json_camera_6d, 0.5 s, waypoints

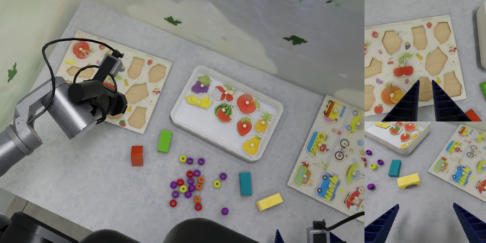R 282 261 1004, -8 -49 87, 99 -10 3, 103. L -172 -71 1108, 24 -19 95, 88 46 -14, 25. Camera 1119, 0 -27 -96
{"right": {"position": [0.282, 0.261, 1.004], "rotation": [-0.073, -0.868, -0.492, 0.994, -0.102, 0.033], "gripper": 0.103}, "left": {"position": [-0.172, -0.071, 1.108], "rotation": [0.407, -0.870, -0.278, 0.880, 0.455, -0.136], "gripper": 0.025}}

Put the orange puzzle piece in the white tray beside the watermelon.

{"right": {"position": [0.282, 0.262, 1.004], "rotation": [-0.073, -0.868, -0.492, 0.994, -0.102, 0.033], "gripper": 0.103}, "left": {"position": [-0.263, -0.066, 1.145], "rotation": [0.445, -0.850, -0.282, 0.858, 0.495, -0.137], "gripper": 0.025}}
